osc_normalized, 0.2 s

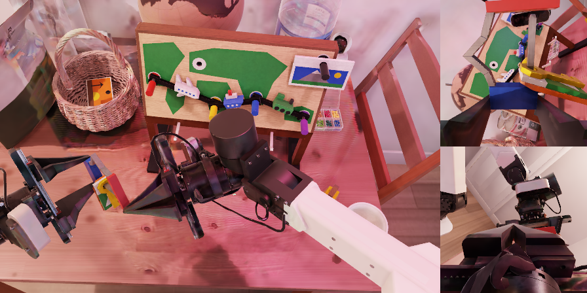R 202 115 341, -33 93 -15, 59 33 74, 0. L 275 196 312, 64 -75 -13, -47 -26 -85, 48. Camera 0 4 849, 52 -3 -85, -1 -100 3

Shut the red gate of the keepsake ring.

[-0.001, -0.004, -0.006, -0.006, 0.002, 0.010, 1.00, 0.000, 0.000, 0.000, 0.000, 0.000, 0.000, 0.88]
